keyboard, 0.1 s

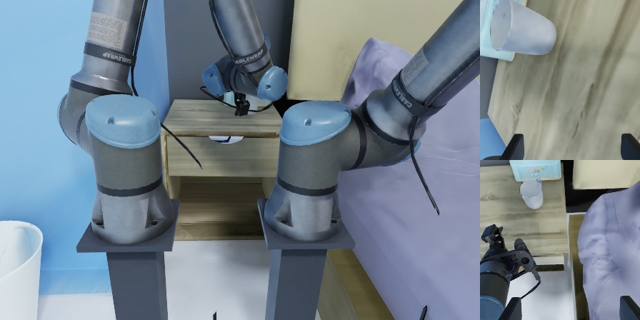R 182 -40 949, -2 88 48, 100 1 4, 88. L -12 282 1124, -16 69 71, 35 71 -61, 88. Camera 376, 2 40 92, 100 -4 0

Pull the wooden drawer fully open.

L> a4 f13 s2 e2 j3
